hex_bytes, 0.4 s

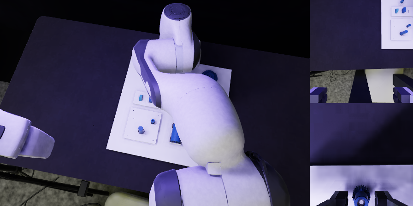R 58 777 429, 0 100 1, 98 0 -21, 31. L -291 493 87, 1 100 -2, 98 -1 -21, 78. Camera 807, 0 94 33, 100 0 0

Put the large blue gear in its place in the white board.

7D282C6C0800800800974800800800800800800000
